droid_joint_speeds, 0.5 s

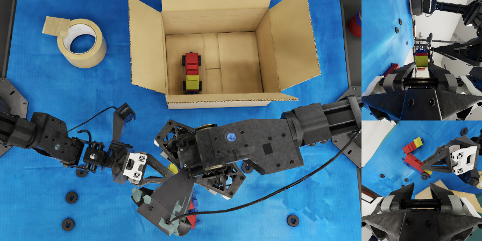R joints 14 19 -17 0 86 -39, -111 -25 197, -1 4 -100, 59 80 3, 43. L joints -19 14 48 -7 -58 -89, -140 13 145, -23 -97 -8, 2 -8 100, 31. Camera -162 14 789, 21 -2 -98, 2 -100 2

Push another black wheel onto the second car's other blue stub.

[0.11, -0.53, 1.16, 0.00, -0.54, -0.32, 0.21, 0.00, 0.00, 0.00, 0.00, 0.00, 0.00, 0.69]
